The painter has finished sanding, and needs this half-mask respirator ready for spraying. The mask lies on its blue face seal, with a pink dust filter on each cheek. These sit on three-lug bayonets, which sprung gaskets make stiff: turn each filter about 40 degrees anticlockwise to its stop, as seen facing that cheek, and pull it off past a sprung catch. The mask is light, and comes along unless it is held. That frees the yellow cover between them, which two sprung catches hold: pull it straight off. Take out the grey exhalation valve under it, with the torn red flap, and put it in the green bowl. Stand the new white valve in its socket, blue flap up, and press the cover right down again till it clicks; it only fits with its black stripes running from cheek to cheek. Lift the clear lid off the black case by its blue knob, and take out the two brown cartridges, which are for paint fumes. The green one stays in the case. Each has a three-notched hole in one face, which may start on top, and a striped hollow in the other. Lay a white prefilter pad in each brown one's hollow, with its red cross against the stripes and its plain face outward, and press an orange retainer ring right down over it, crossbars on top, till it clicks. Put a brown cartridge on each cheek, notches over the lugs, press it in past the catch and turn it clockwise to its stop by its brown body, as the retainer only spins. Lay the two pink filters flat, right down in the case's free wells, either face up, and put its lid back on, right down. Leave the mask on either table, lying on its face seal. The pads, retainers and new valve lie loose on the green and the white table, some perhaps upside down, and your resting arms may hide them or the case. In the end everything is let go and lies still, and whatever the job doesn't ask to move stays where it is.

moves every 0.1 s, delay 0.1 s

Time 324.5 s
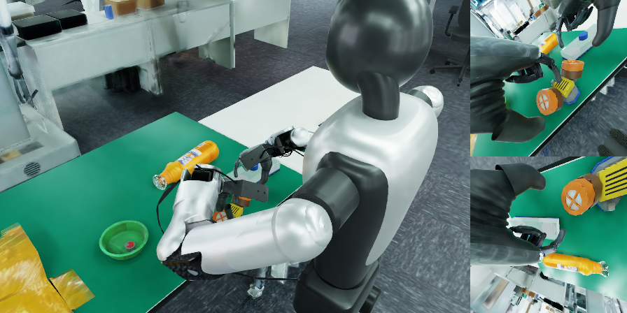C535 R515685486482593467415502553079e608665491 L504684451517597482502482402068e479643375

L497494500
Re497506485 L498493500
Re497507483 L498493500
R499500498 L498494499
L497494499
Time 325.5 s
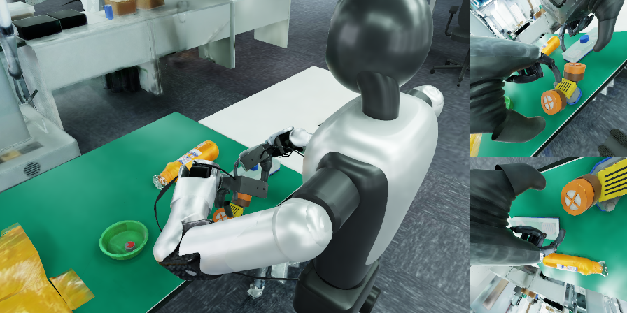C535 R514685485482592466415503553079e606667485 L504681451517597483502482402068e478642375

L499498501
hold
hold
hold
hold
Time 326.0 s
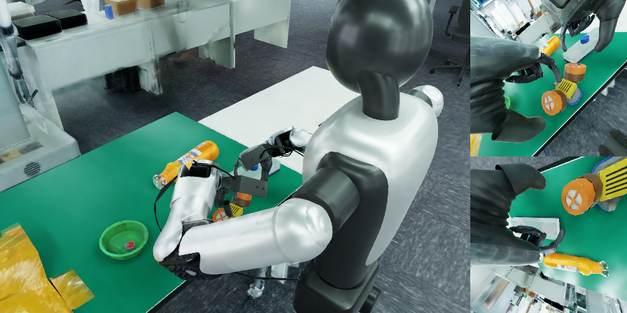C535 R515685486482593467415502553079e606668485 L503680451517597483502482402068e477642375

hold
hold
hold
hold
hold
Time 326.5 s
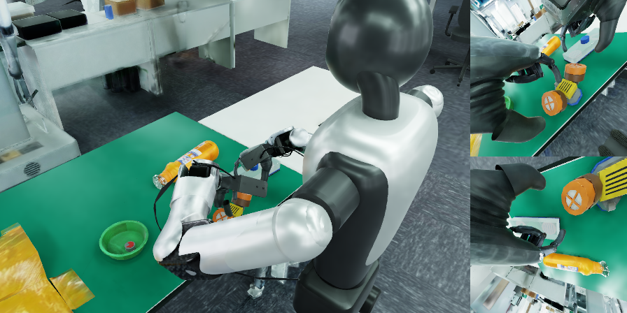C535 R515685486482593467415502553079e606668485 L503680451517597483503482402068e477642375

hold
hold
hold
hold
hold
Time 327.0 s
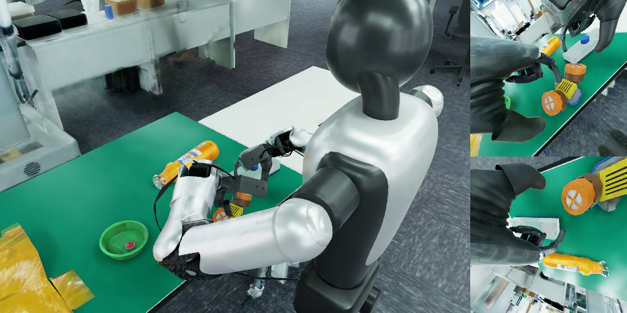C535 R515685486482593467415502553079e606668485 L503680451517597483503482402068e477642375

hold
hold
hold
hold
hold
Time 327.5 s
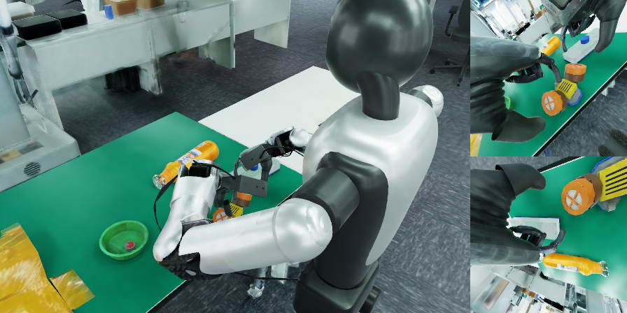C535 R515685486482593467415502553079e606668485 L503680451517597483503482402068e477642375

done
